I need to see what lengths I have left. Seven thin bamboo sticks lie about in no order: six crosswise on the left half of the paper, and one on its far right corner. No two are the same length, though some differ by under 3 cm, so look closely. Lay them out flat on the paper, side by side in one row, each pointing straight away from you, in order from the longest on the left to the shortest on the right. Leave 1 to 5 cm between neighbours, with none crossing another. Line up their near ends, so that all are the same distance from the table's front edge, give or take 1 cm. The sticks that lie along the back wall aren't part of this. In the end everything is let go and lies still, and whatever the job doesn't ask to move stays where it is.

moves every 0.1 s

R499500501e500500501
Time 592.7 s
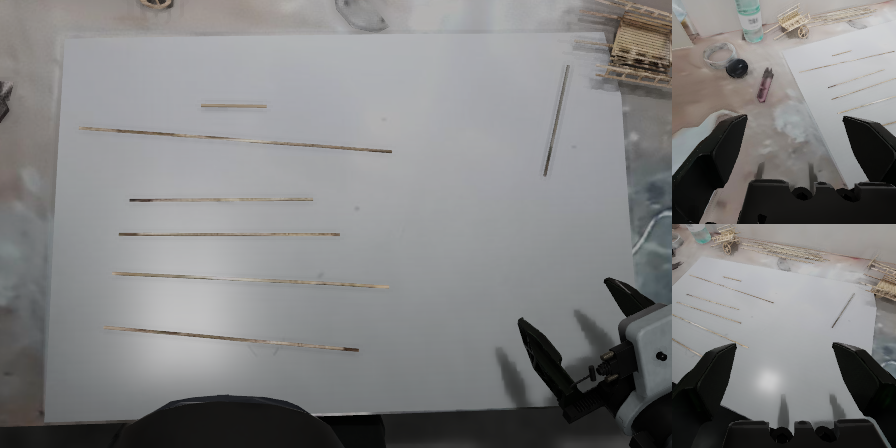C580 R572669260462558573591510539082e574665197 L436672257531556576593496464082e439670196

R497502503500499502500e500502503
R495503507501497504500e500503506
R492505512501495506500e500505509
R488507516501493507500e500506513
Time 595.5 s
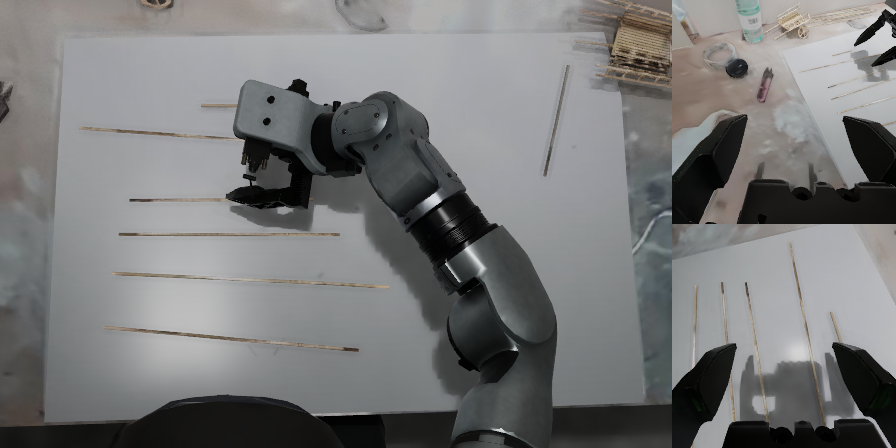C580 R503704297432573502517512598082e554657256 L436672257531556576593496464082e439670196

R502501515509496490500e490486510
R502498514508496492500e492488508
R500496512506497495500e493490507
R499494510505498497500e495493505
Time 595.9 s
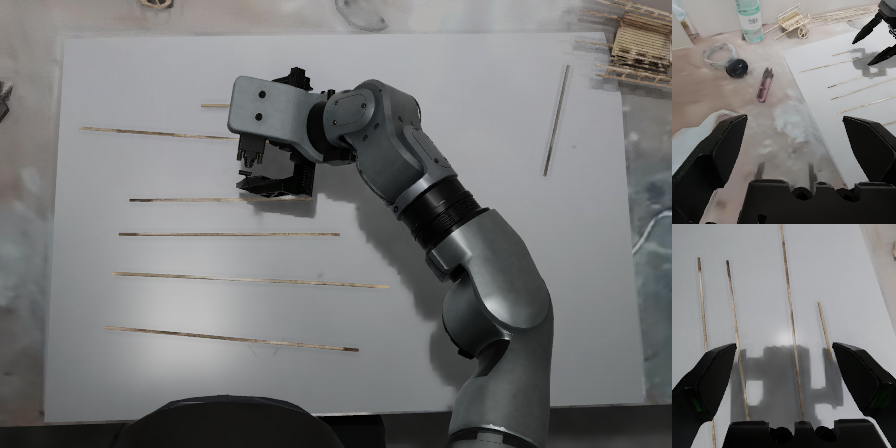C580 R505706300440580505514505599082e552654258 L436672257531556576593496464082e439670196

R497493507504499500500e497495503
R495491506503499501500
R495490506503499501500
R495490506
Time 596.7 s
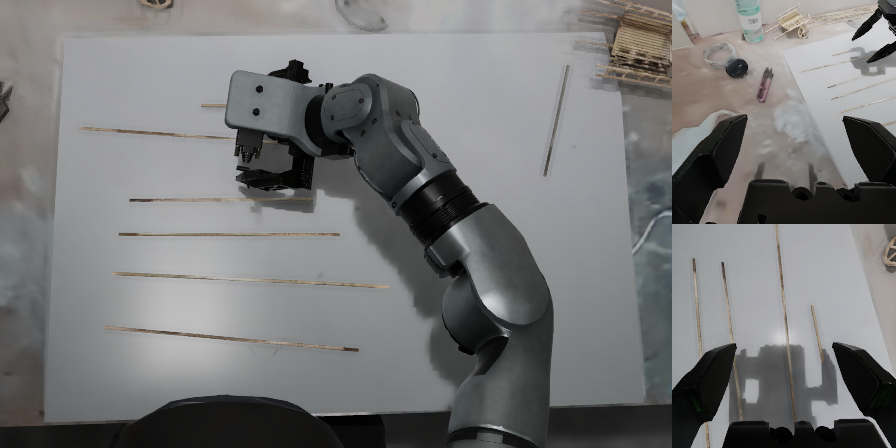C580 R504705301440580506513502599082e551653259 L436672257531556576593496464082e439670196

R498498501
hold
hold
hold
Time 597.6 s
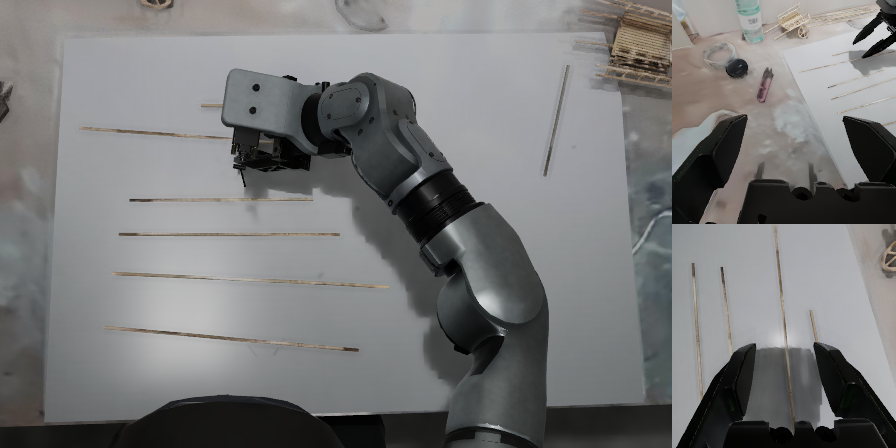C580 R503705302439579507513502599042e550654259 L436672257531556576593496464082e439670196

R502514501500500499471
R503515501500500499483
R503515501500500498494
R503515501
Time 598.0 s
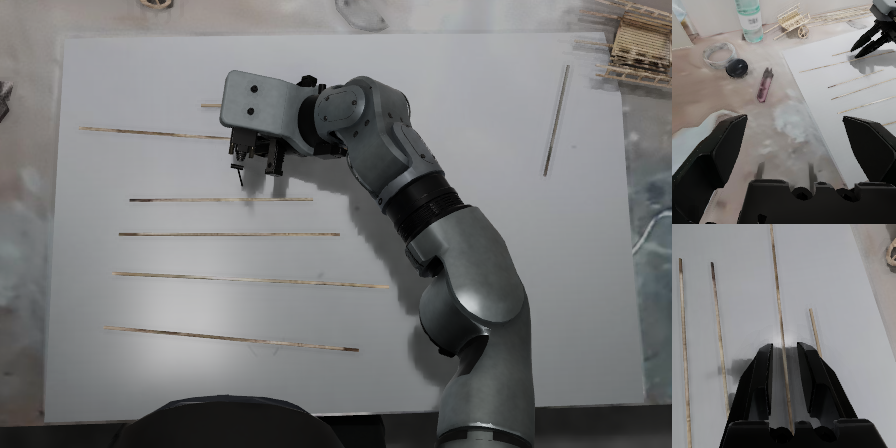C580 R503709303438578508514501599019e547655259 L436672257531556576593496464082e439670196

R504515500
R504514500
R504514500
R504514499
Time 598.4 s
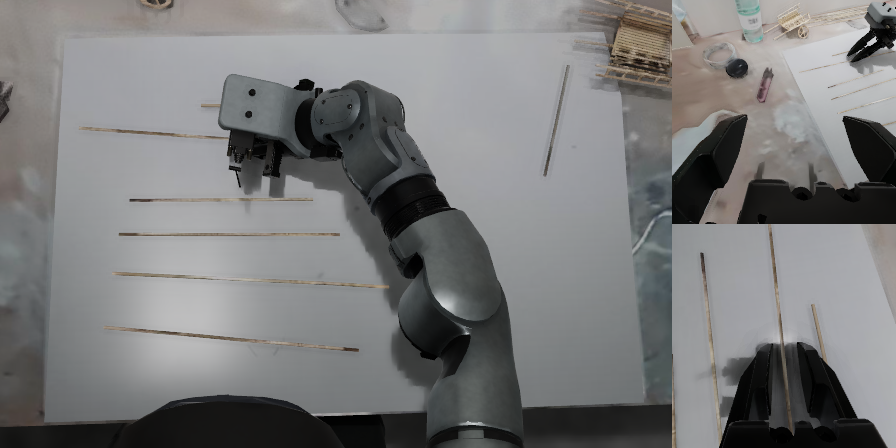C580 R502713303438578508515502599019e543657259 L436672257531556576593496464082e439670196

R505513499
R505509500
R505507499
R506507498
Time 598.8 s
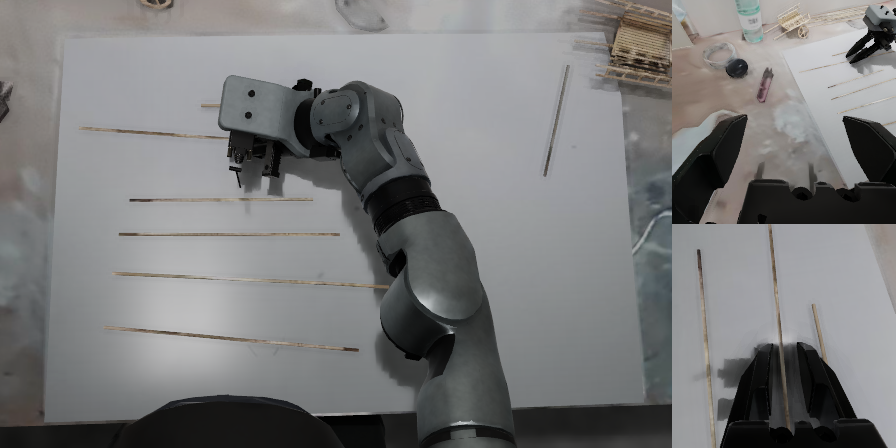C580 R502714304438578508513501599019e540657259 L436672257531556576593496464082e439670196

R505507497
R505507497
R505507497499500497500
R505506497
R504506497
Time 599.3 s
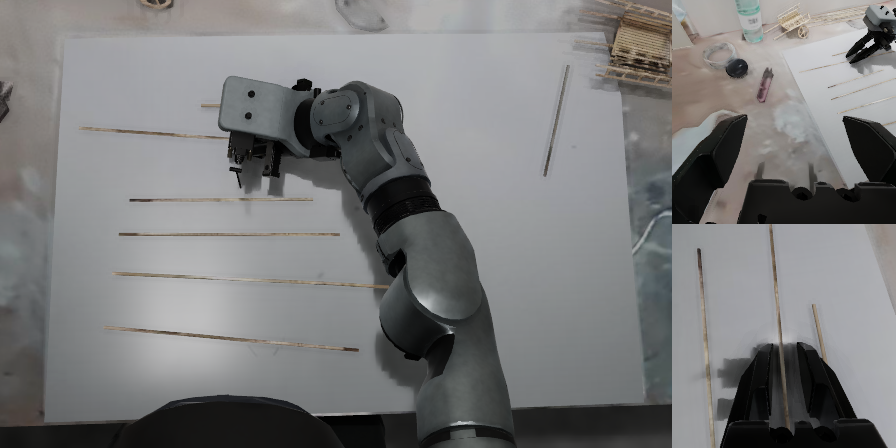C580 R502714304438578508513500599019e540657259 L436672257531556576593496464082e439670196

R504505497
R504505498
R503505497
R504505498
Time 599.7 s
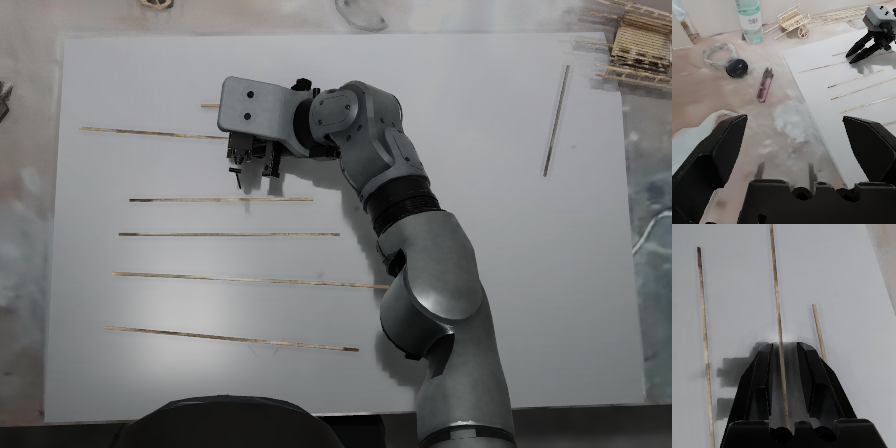C580 R502714304438578508512500599019e540657259 L436672257531556576593496464082e439670196

R503505498
R503504498
R503504497
R503504497
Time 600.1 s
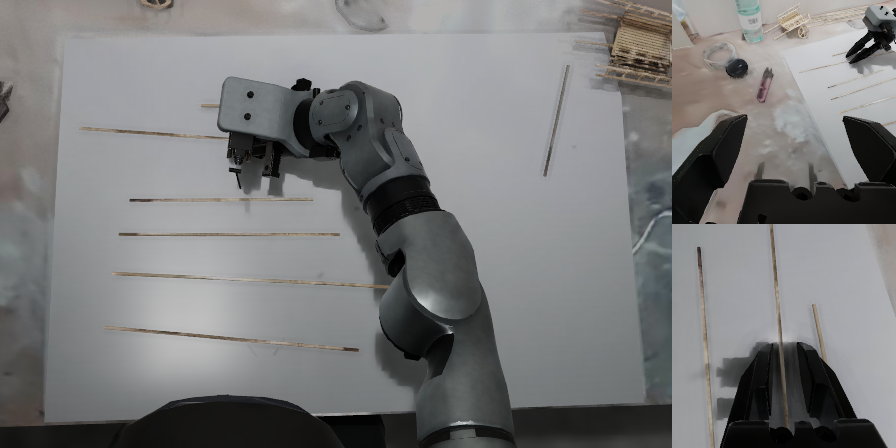C580 R502714304438578508512500599019e540657259 L436672257531556576593496464082e439670196

R503504497
R503505498
R503504498
R504504498
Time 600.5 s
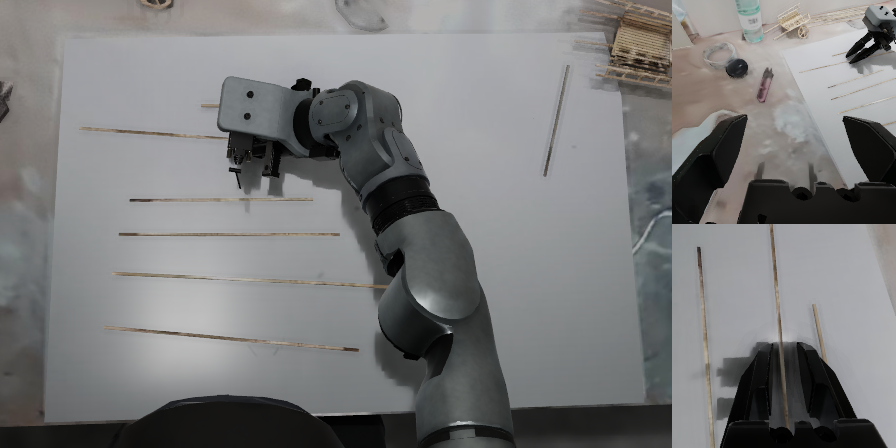C580 R502714304438578507512500599019e540657259 L436672257531556576593496464082e439670196

R503504498
R503504498
R503504498
R503504498
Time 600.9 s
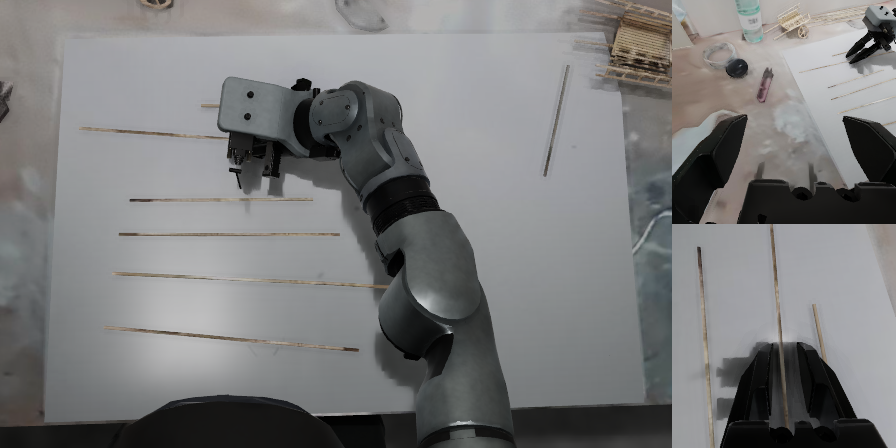C580 R502714304438578507512500599019e540657259 L436672257531556576593496464082e439670196

R503504498499501499481
R503504498499501499481
R503504498499501499493
R503504497
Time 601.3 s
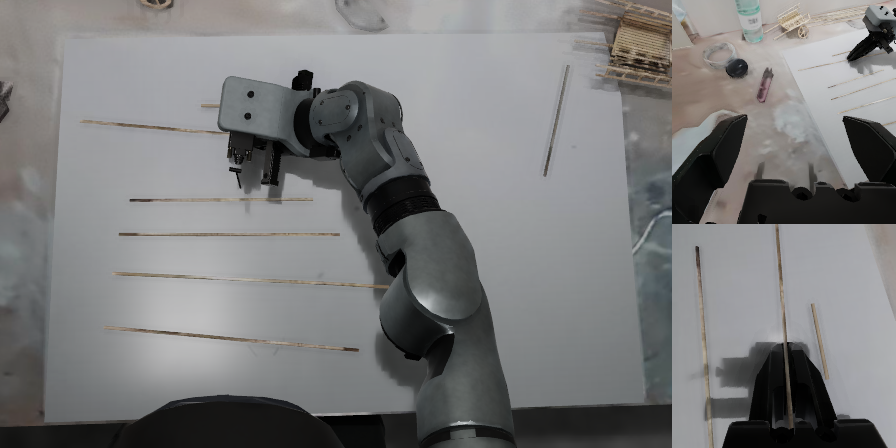C580 R502714304438578508513500599003e540657259 L436672257531556576593496464082e439670196

R503504497
R503504497
R503493497
R503482497
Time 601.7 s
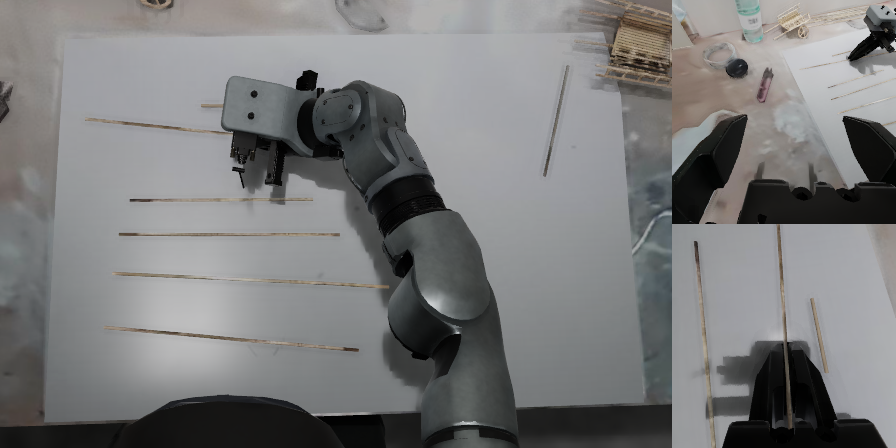C580 R505714304441580508514501599002e543656259 L436672257531556576593496464082e439670196

R497473495
R489464497500498504499
R487471499500498505499
R488480501501499505499
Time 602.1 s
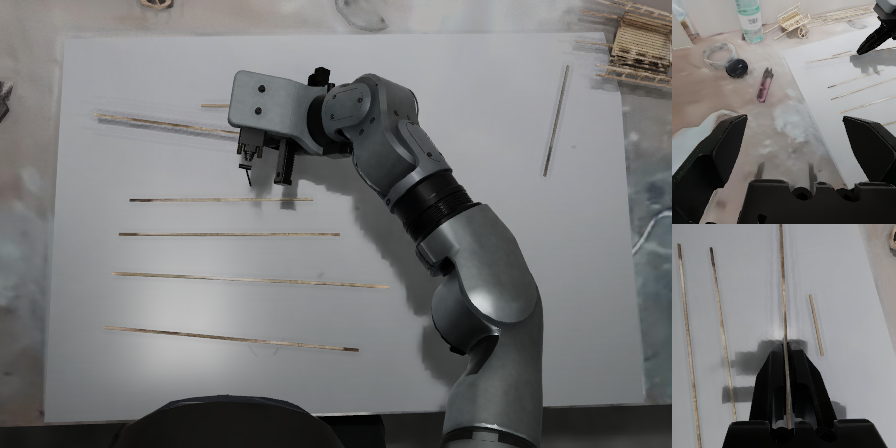C580 R506708302443582506515502599002e550654259 L436672257531556576593496464082e439670196

R489487502501499505499
R490487503502499505499
R492488504502499504499
R492488504502499504499
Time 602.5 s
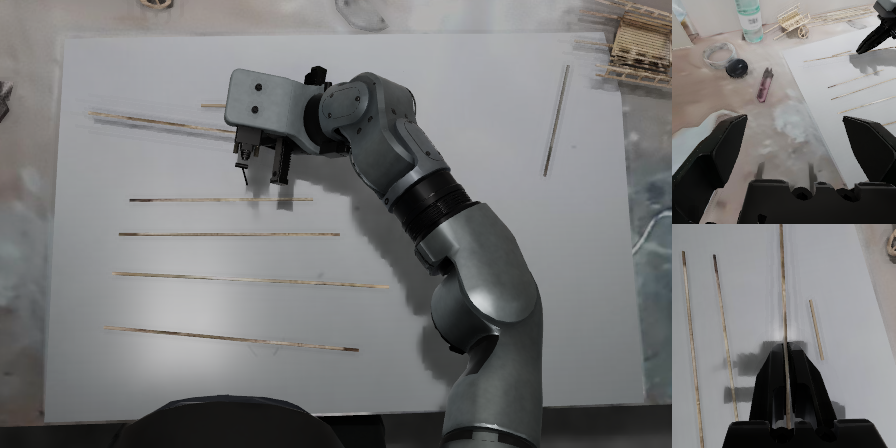C580 R505707303442581507515502599002e549654259 L436672257531556576593496464082e439670196

R494491503502499503499
R495494501
R497496500
R499498500
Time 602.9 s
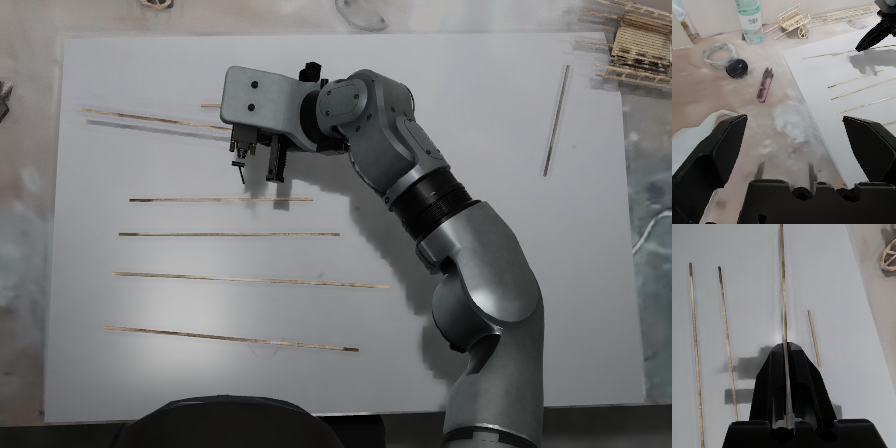C580 R503705303440580507513502599002e550653259 L436672257531556576593496464082e439670196

hold
hold
hold
R509500498500507500499
R516499496500513500499
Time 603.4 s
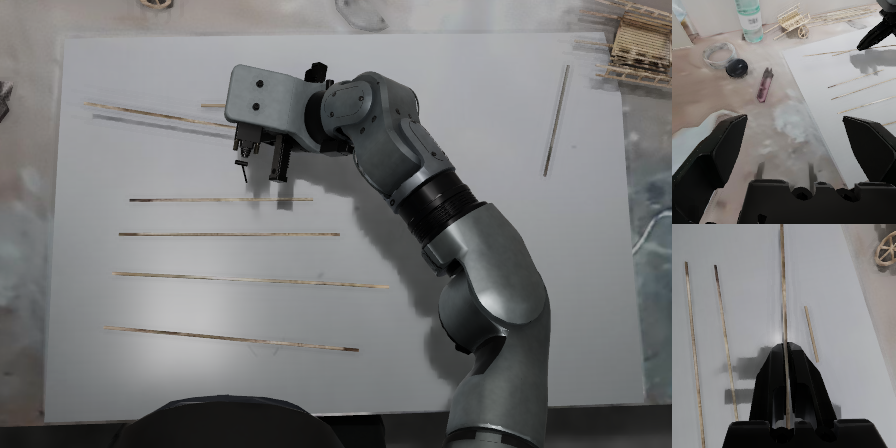C580 R506705303441580510519501598002e553654258 L436672257531556576593496464082e439670196

R527498489499523501499
R531497485499529501499
R536495483500533501499
R534493484500534501499
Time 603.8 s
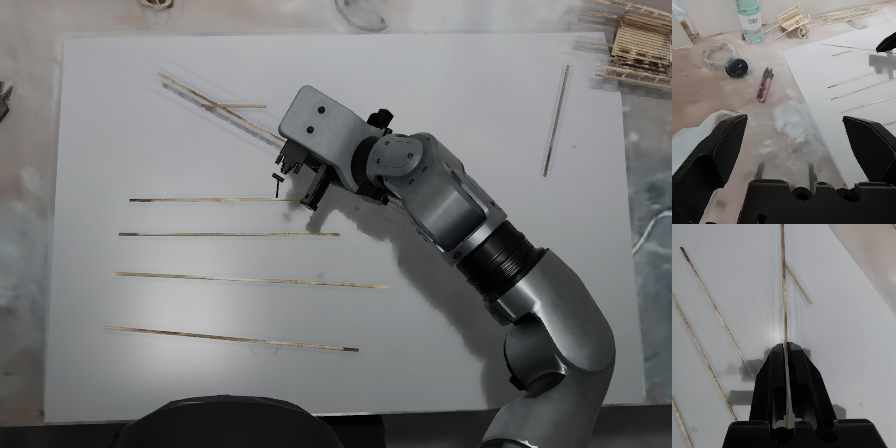C580 R519706298449581530553502585002e566657249 L436672257531556576593496464082e439670196

R536492485501534501499
R539492487501535501499
R541491488501535501499
R542491489502536501499
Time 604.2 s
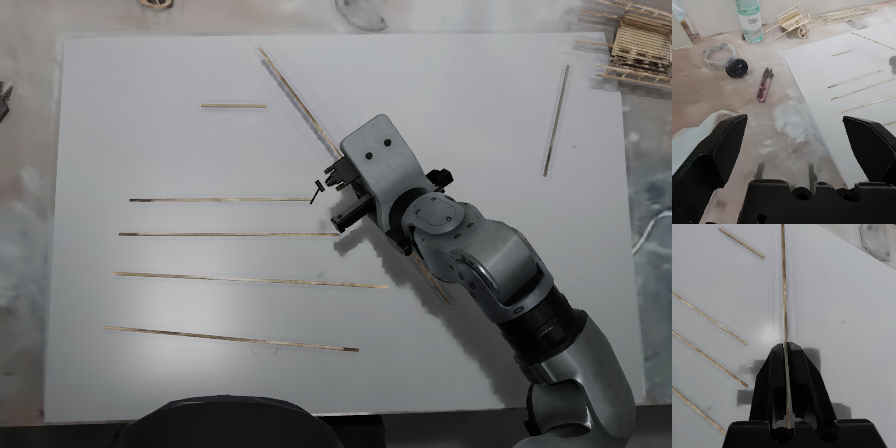C580 R534705292467581549584501554002e572663237 L436672257531556576593496464082e439670196

R542492488501535501499
R543493488501536500499
R541501488501533500499
R539510487501531500499
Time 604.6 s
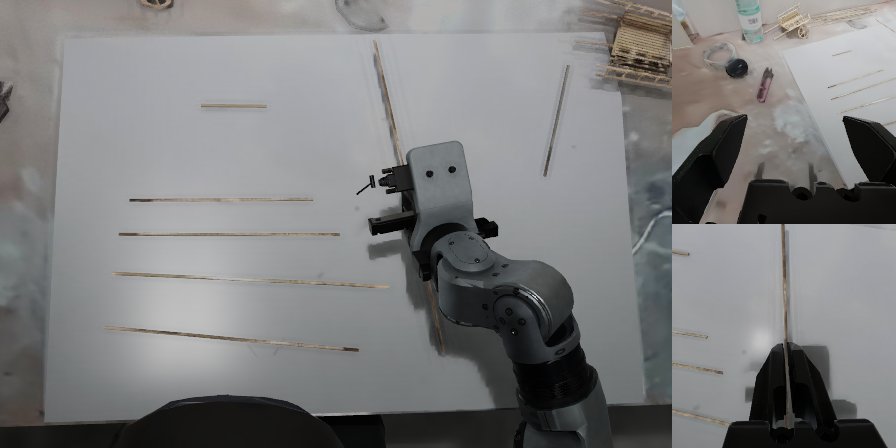C580 R547704288490580559599501515002e572669228 L436672257531556576593496464082e439670196

R526518493501520499499
R511523497501509500499
R506523499500503498499
R503523496
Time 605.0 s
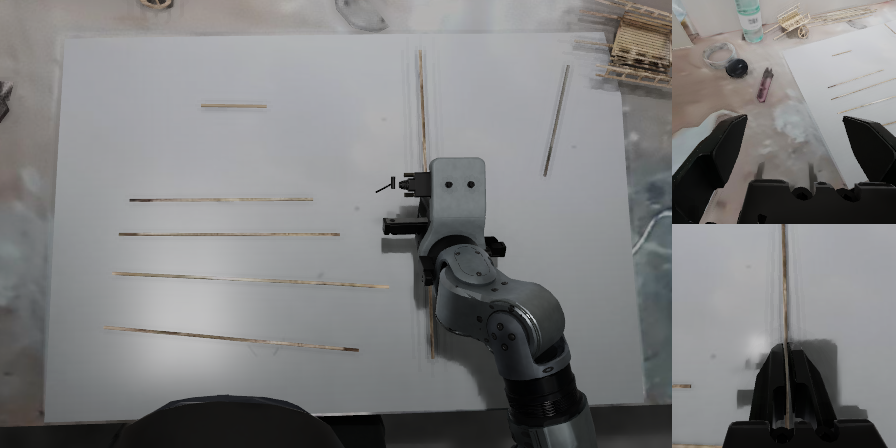C580 R552710288498579561600501502002e570672223 L436672257531556576593496464082e439670196

R502515497
R502509496
R501506495
R501505495
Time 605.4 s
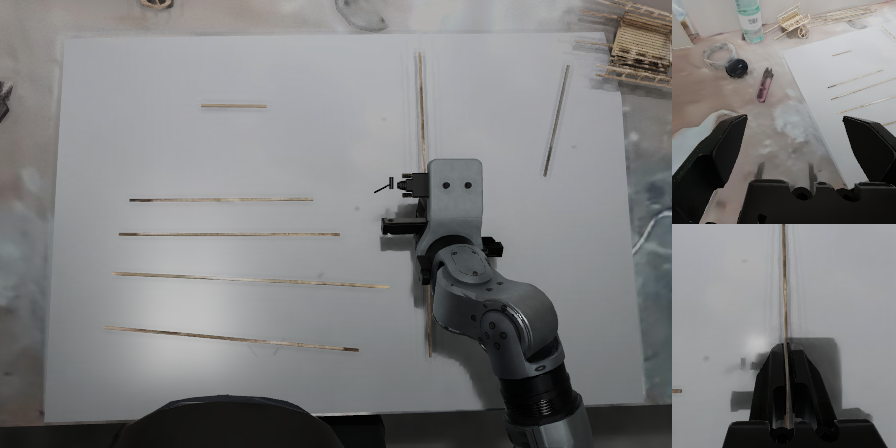C580 R552712288498579561600501502002e570672222 L436672257531556576593496464082e439670196

R501505495
R501505495
R500503497
R500501498
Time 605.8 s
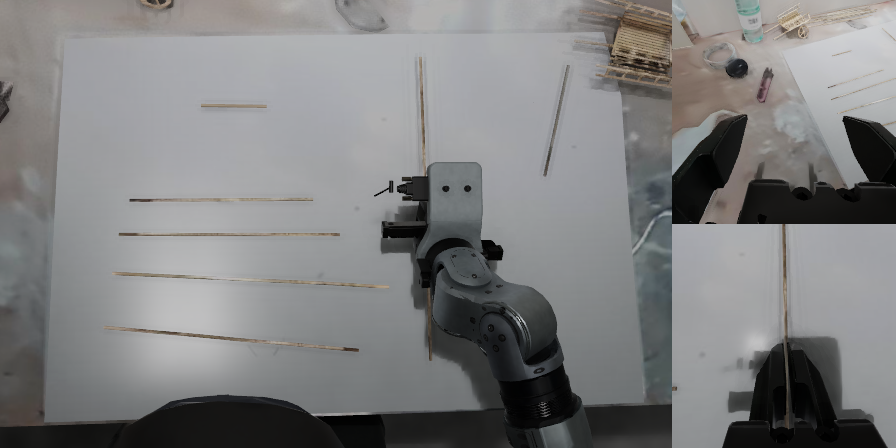C580 R552713287499580560600500502002e570672222 L436672257531556576593496464082e439670196

hold
hold
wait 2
R500501500
R500503500
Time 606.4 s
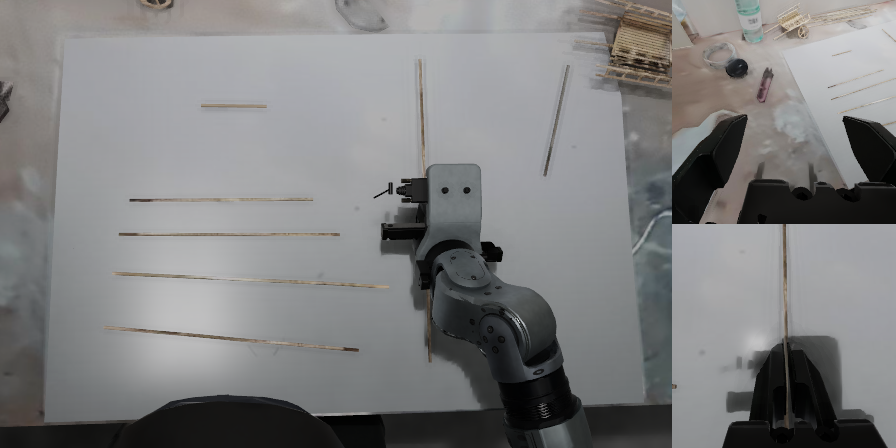C580 R552713287499580560600500502002e570672222 L436672257531556576593496464082e439670196

R500503500
R500502500
R500502500500500501514
R500502499500500500510
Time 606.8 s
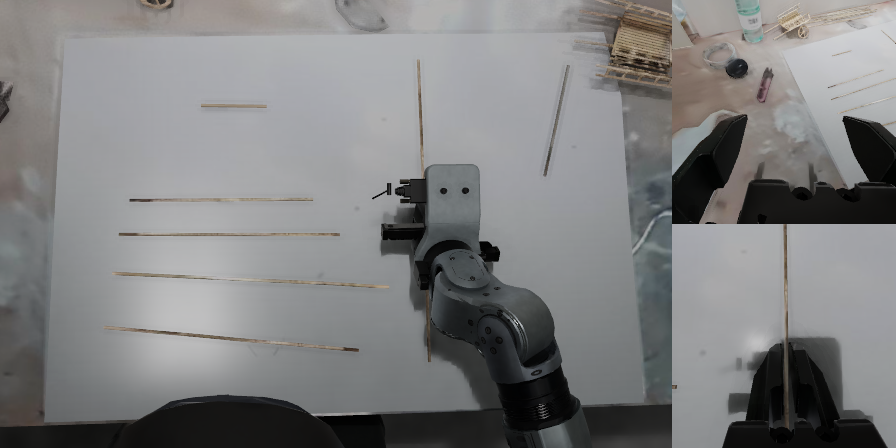C580 R552714287498580561600501502009e570672221 L436672257531556576593496464082e439670196

R501501499500501500506
R502501499
R501502499
hold
R501498499
R501494499
R500484499
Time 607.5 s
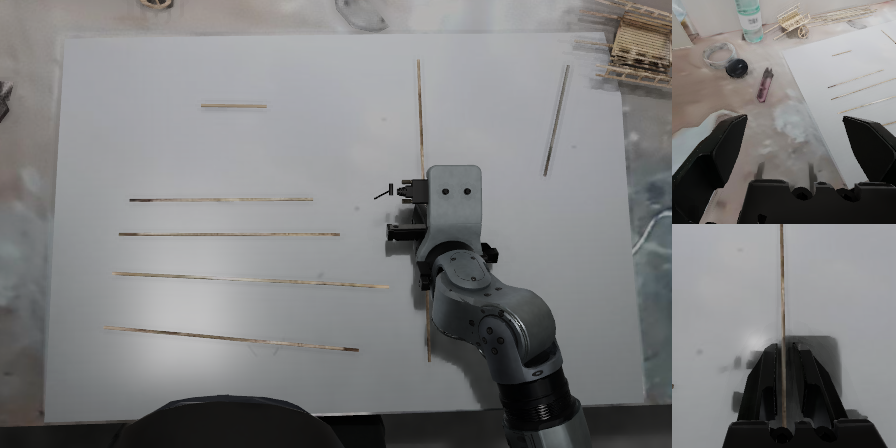C580 R553713286499580560600500501012e570672222 L436672257531556576593496464082e439670196

R497474500500498501500
R484470495501486501500
R472471489501474501500
R461482485501465501500
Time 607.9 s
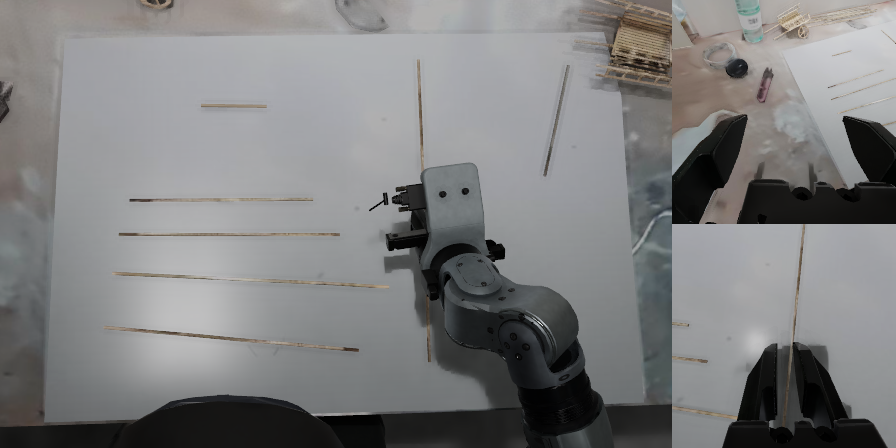C580 R548704284489580559598499519012e573669223 L436672257531556576593496464082e439670196

R456492483500462502500
R457499482500461501505
R459500483501461501505
R458500483501461501500
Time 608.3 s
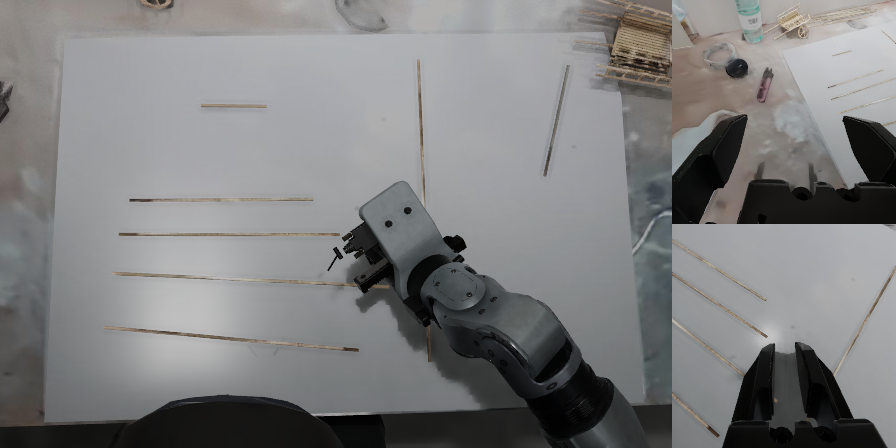C580 R534704278463580546579501562016e578663226 L436672257531556576593496464082e439670196

R458501482501462501500
R458501481501462501500
R460502480500462500500
R461502481500461500500
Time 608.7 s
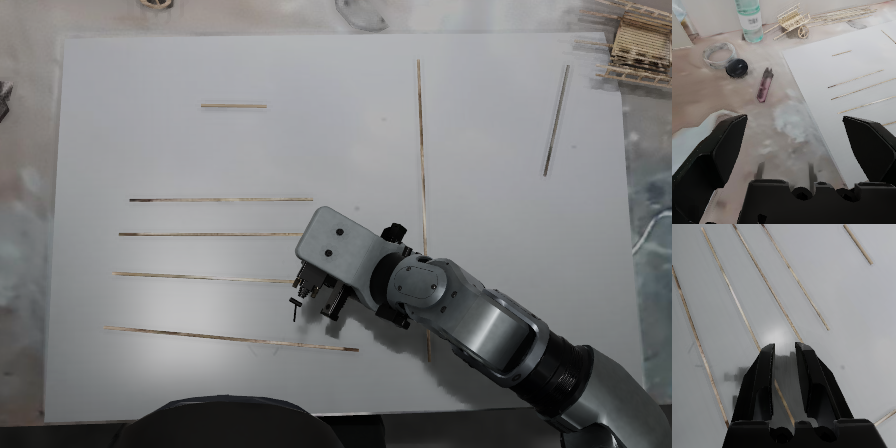C580 R519703272444579525542501591016e577659234 L436672257531556576593496464082e439670196

R463504481500462500500
R469505484500469500505
R476504486500475499505
R488502493500486499500
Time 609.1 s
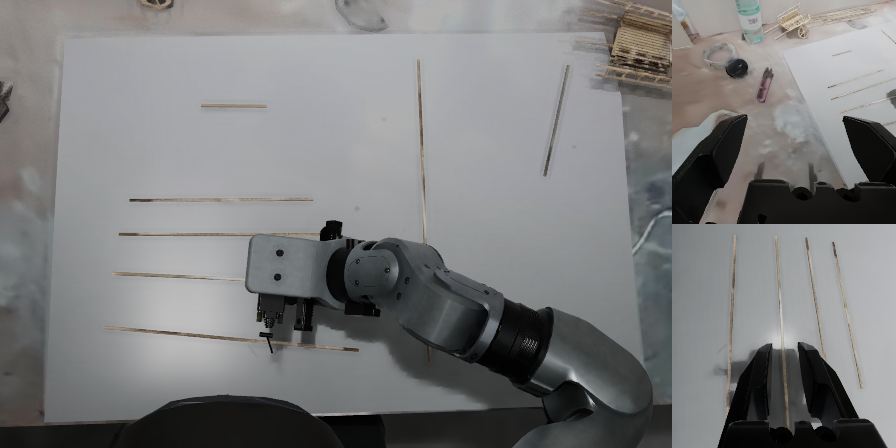C580 R509705266439580503507502600021e573658242 L436672257531556576593496464082e439670196

R495500498501494500500
R499499502
R499498503
R499498503
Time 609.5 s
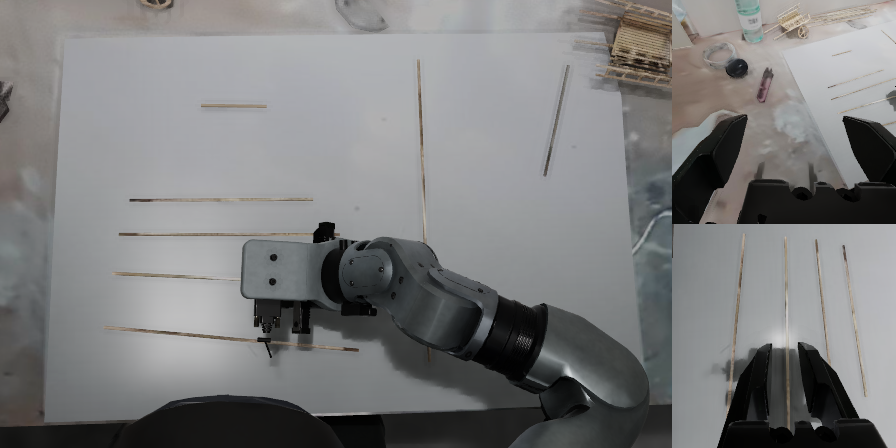C580 R508705266439579501504502600021e572658243 L436672257531556576593496464082e439670196

R499498503
R500498503
R500498503
R499498502
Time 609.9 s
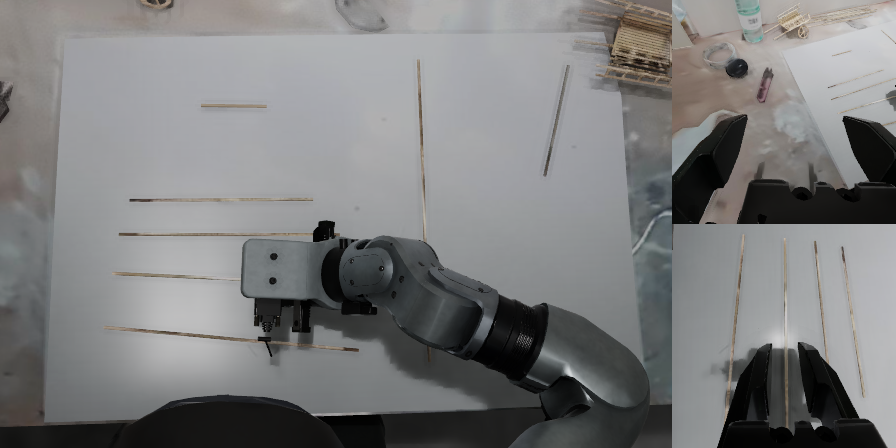C580 R508705266439579501504502600021e572658243 L436672257531556576593496464082e439670196

hold
hold
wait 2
R500507500
R500515500
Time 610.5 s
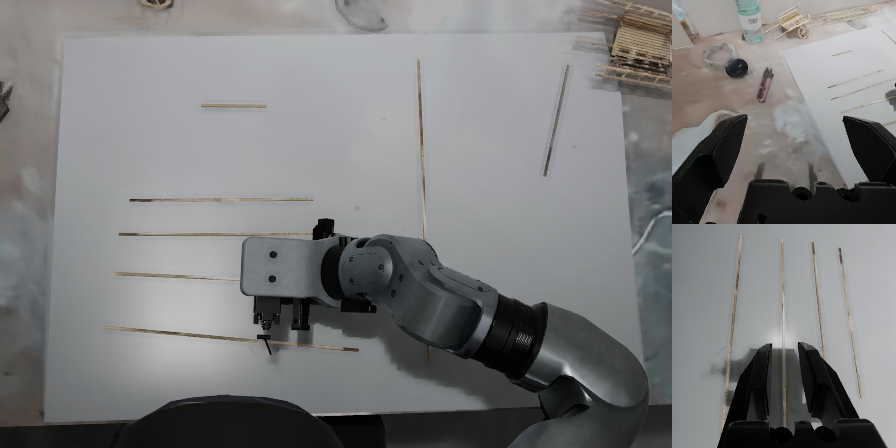C580 R508705266439579501504501600021e572658243 L436672257531556576593496464082e439670196

R500521500
R500523499
R500520499
R501517499
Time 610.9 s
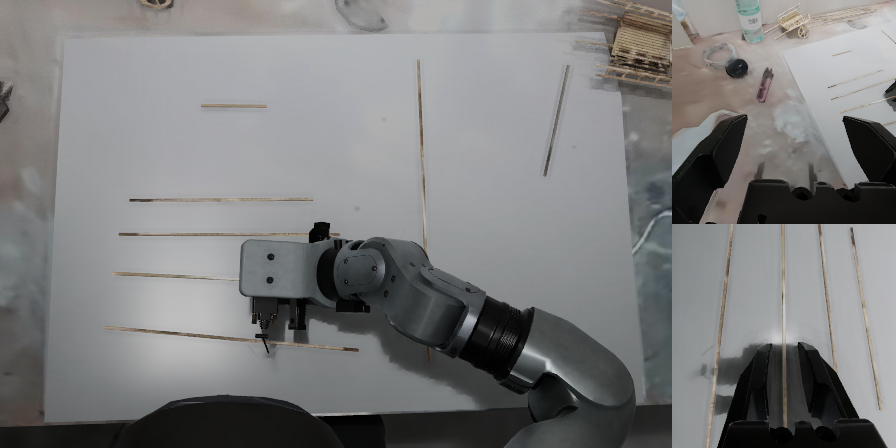C580 R508712267439579501504502600021e571661242 L436672257531556576593496464082e439670196

R501514499
R501512498
R500508497499499499479
R502507496498500498479
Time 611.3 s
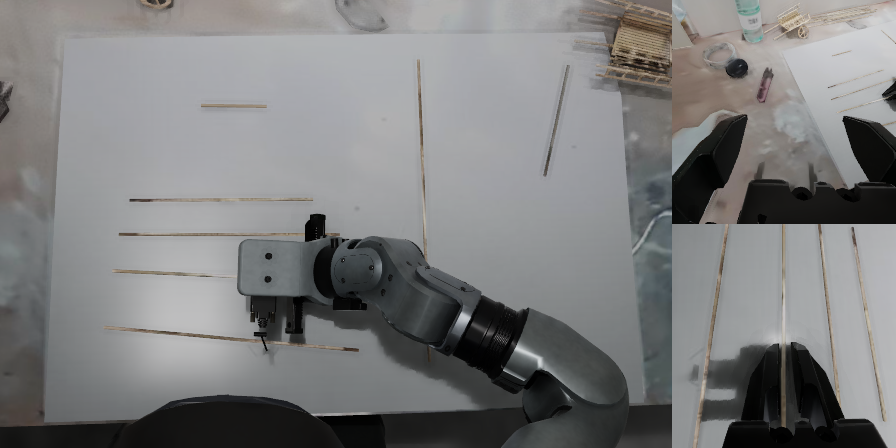C580 R507714267437578502503500600005e570662242 L436672257531556576593496464082e439670196

R504507495498500498492
R504507495498501498500
R504507495498501498500
R505507495498501497500
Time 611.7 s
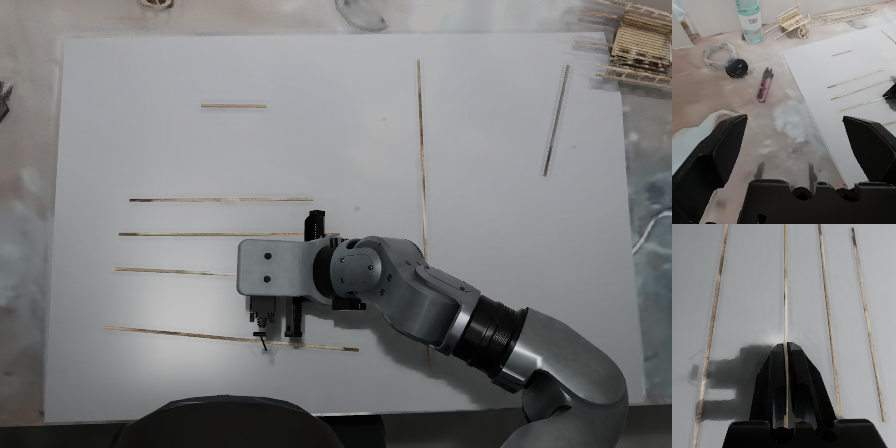C580 R507714267437578502503500600002e570662242 L436672257531556576593496464082e439670196

R504495495498500498499
R504484495
R502474496
R497466498
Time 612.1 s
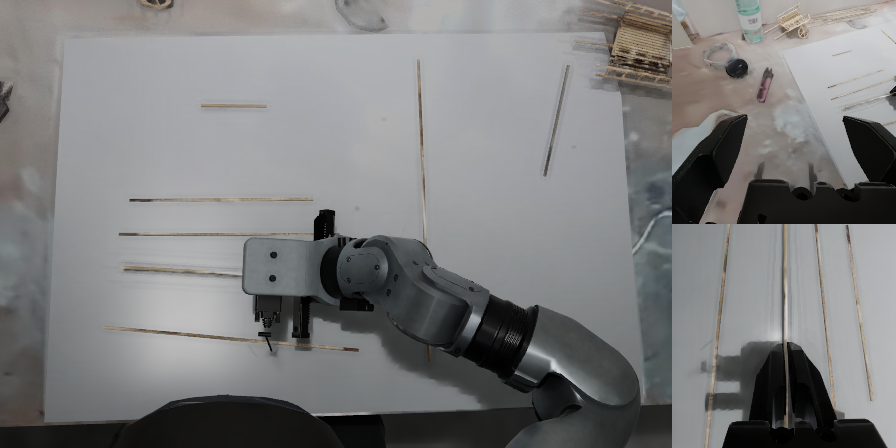C580 R509709267441580502504500600002e571659242 L436672257531556576593496464082e439670196

R496476497
R497488496
R497495497
R498497499
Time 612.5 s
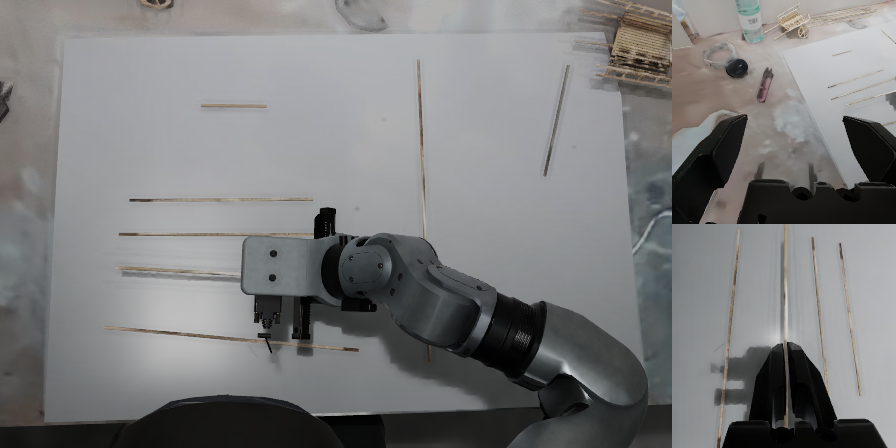C580 R508705267440580502504501600002e572658243 L436672257531556576593496464082e439670196

R498497499
R498497499
R498497499
R498498500
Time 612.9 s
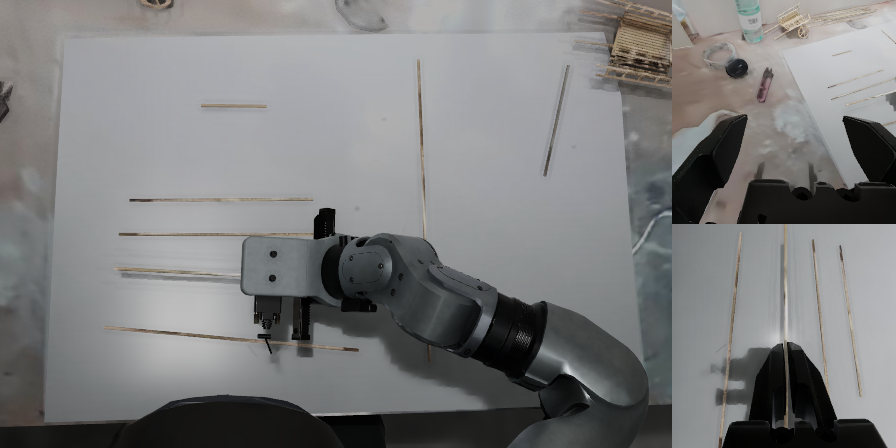C580 R508705267440580501504501600002e572657243 L436672257531556576593496464082e439670196

hold
hold
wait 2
R508500503500507500499
R517499505500515500499
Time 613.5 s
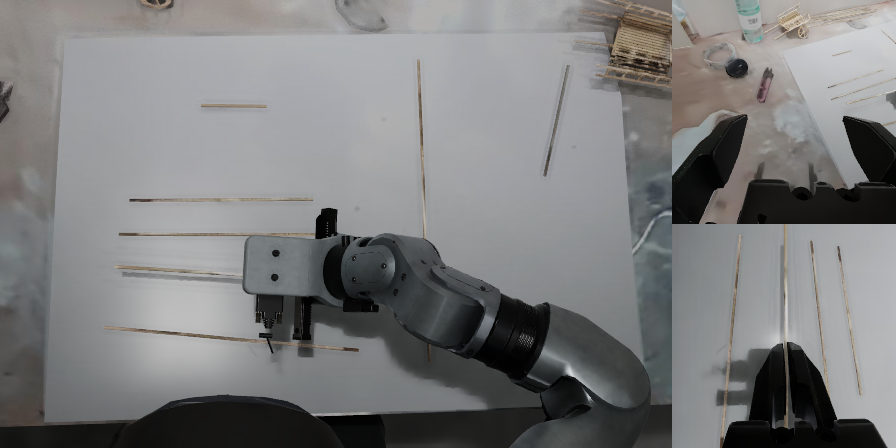C580 R510705267439579503508502600002e573657241 L436672257531556576593496464082e439670196

R531498509500526500499
R538497512500532500499
R542495514500536500499
R542494516501536500499
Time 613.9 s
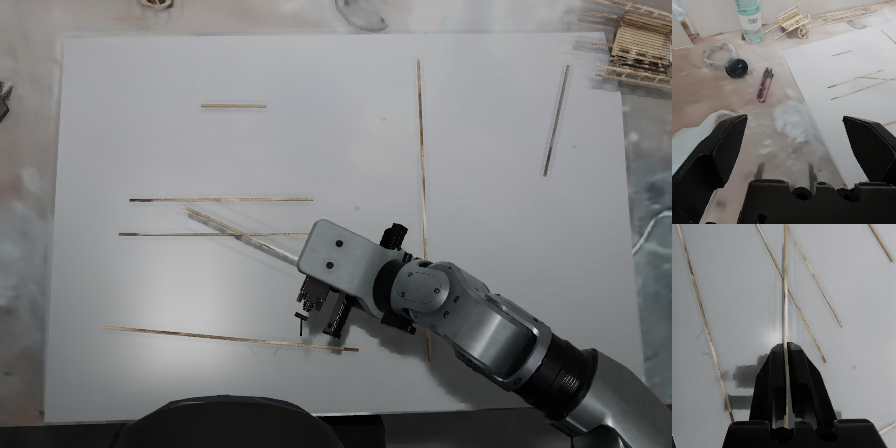C580 R523705270445580525546503589002e579657231 L436672257531556576593496464082e439670196

R544494516502537500499
R545495516501537499499
R546494516501538499499
R546495516501538499499
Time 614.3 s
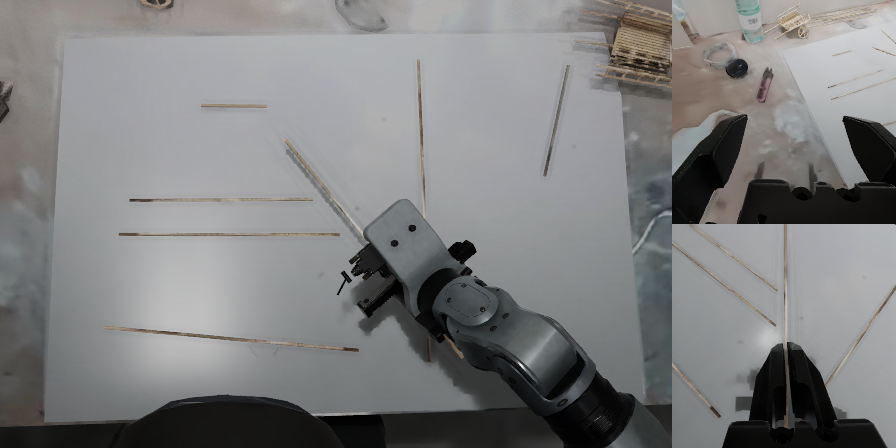C580 R538703275463580548580502560002e581658222 L436672257531556576593496464082e439670196

R548497514500538500499
R548497514500538500499
R547504512499537499499
R545512511499535499499
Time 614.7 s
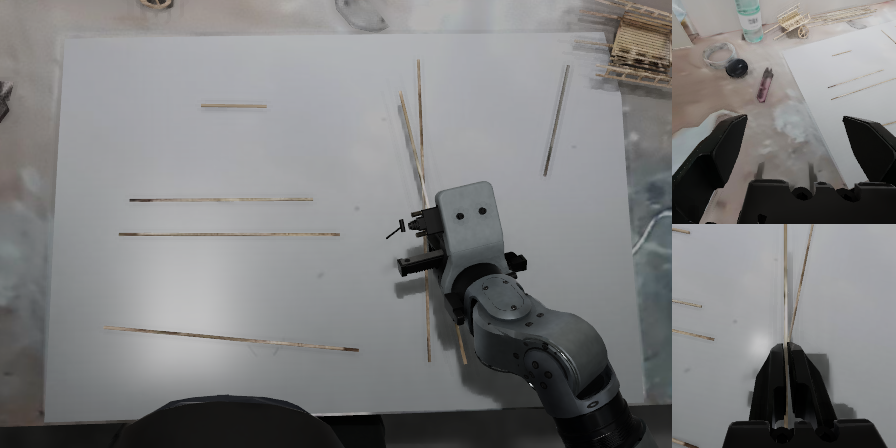C580 R553703281487579560598502519002e580662218 L436672257531556576593496464082e439670196

R531522505498523499499
R517528501499511499499
R509526499499503498499
R505523497
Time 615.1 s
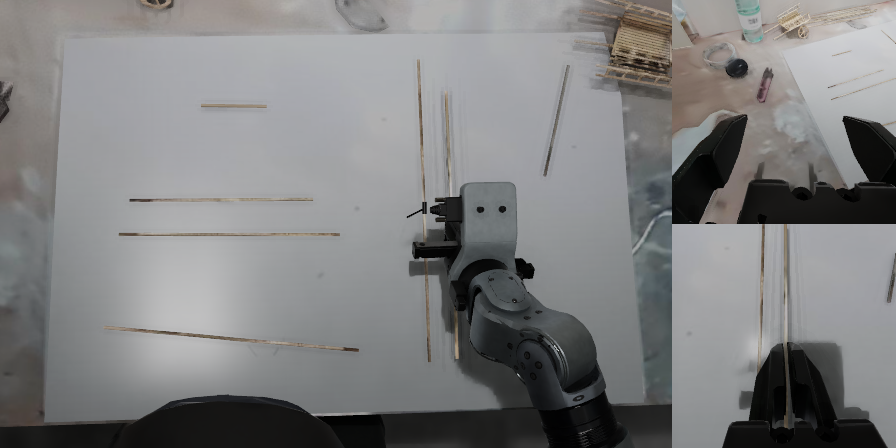C580 R559710282496579561600502503002e577666216 L436672257532556576593496464082e439670196

R504514497
R503509497
R502505497
R501504496
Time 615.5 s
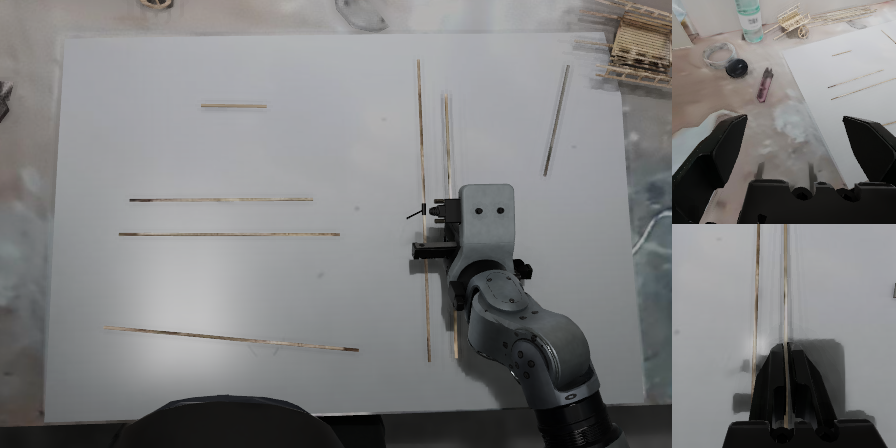C580 R559713282497579561600502503002e577666216 L436672257532556576593496464082e439670196

R501503497
R501503497
R501502497
R501501498
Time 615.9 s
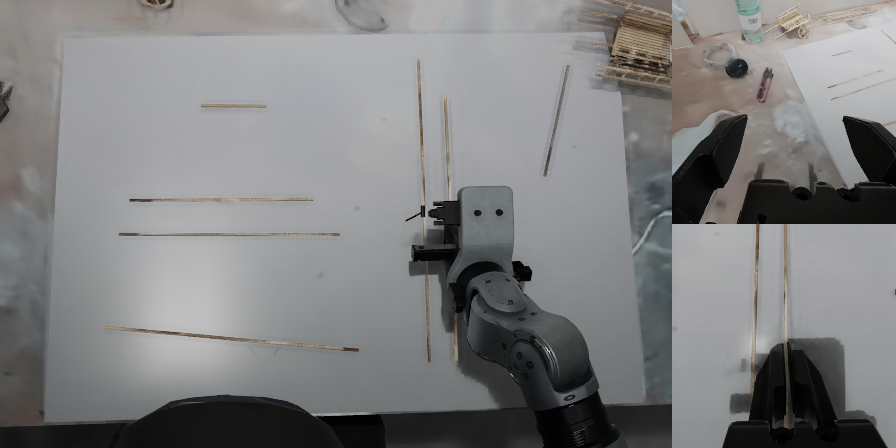C580 R559713282497580560600501503002e577666216 L436672257532556576593496464082e439670196

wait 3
R500500502
R500500503
R501501503
R501503501
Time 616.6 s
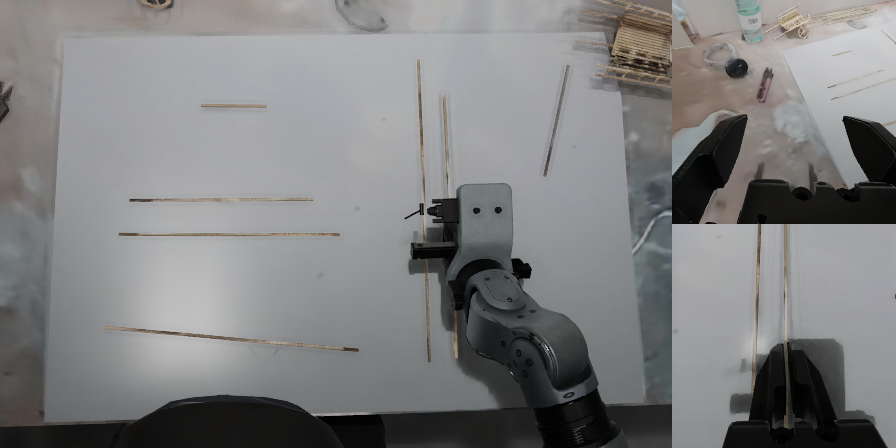C580 R559713282497580560600501504002e577666216 L436672257532556576593496464082e439670196

R501503500
R500503500
R500502501500500500514
R500502500500501500510
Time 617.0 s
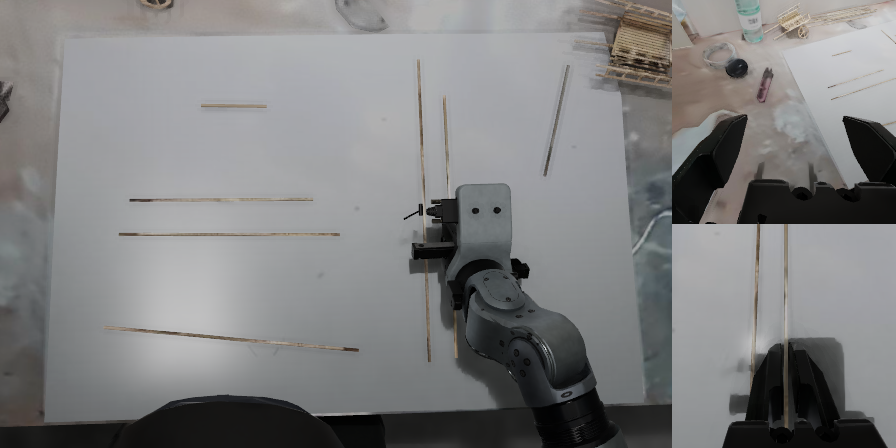C580 R559714282497580561600501504009e576667216 L436672257532556576593496464082e439670196

R501502500500501500505
hold
hold
hold
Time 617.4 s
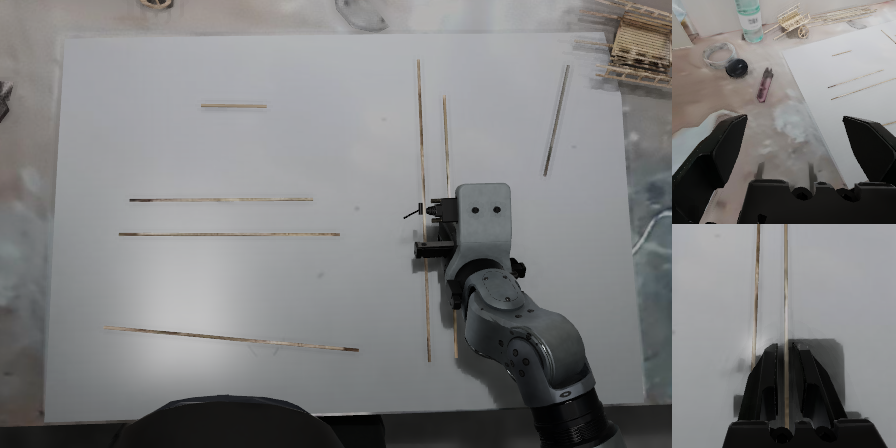C580 R559714283497579561600501504011e576667216 L436672257532556576593496464082e439670196

R501498499
R500494499
R499484498
R497475499500499501500
